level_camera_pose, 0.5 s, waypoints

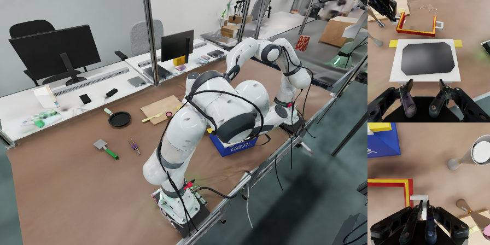R 54 887 963, -1 100 3, -96 0 -27, 12. L 377 827 714, -15 92 37, 93 0 37, 75. Camera 964, 0 70 72, 100 0 0
R513722491499600503404500473012 L594707429485592537593500537075

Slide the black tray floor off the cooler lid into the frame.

R517710518504600498406504535000 L594707429485592537593500536075
